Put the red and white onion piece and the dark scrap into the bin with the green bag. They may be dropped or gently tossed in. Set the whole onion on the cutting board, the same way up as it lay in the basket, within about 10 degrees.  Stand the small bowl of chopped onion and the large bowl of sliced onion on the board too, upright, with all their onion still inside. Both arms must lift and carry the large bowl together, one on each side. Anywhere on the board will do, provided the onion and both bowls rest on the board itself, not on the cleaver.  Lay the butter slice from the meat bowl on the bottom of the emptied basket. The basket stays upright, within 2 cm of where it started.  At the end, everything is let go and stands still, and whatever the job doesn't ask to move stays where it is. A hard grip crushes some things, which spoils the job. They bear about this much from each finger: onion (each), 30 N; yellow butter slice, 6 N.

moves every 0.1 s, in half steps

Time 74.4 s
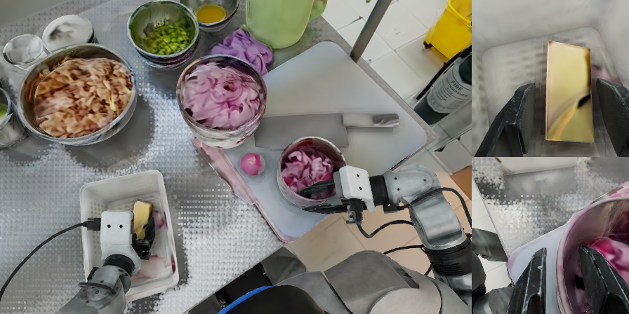C568 R532626280411546498497500600023e589615240 L455648275500565576600500500045e445622199

R504424500 L500414500530504502500
R520396505500500509526e521438515 L504388504540512505500
R535392511499500520526e517444506 L509390504541520507500
R529426513500502518515 L507416504532518507525
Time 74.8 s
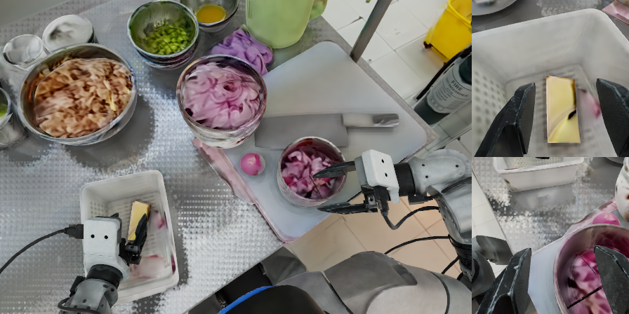C568 R535612281410543497497501600048e592607242 L455633275505549587600503493051e444618194

R514458507504500511500 L500440504525512508525
R504486502 L501458503517508506514
R502494501 L497470501511506505500
R502494501 L497476501509504504500
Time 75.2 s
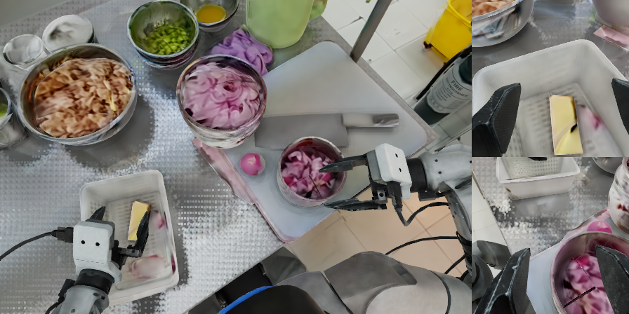C568 R536609281409541497497500600049e592605242 L455626276508541591599507488069e444617192

R502496501e504482493 L499482502507504504500
R501496503e504478493 L497484501508504502500
L500484500506504501500
R499498502 L498484499505502503500
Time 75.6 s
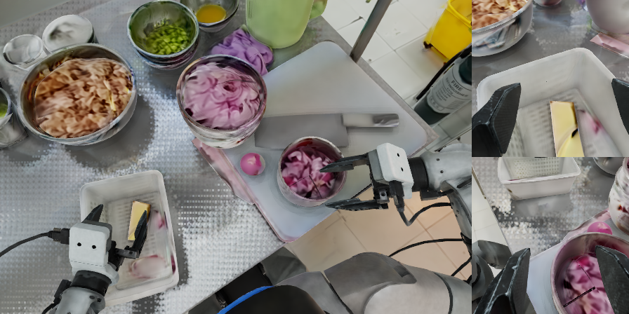C568 R536609281409541496496500600049e593603241 L455623276510537592599508486069e445617191

L498486499
L500490500
L502494501
hold
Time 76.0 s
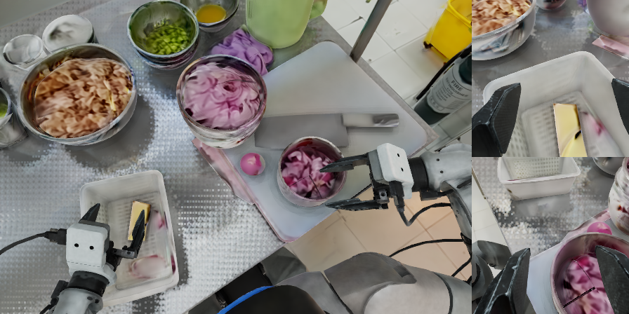C568 R536609281409541497496500600049e593603241 L455622276509536593599510487069e444617191

hold
hold
hold
hold
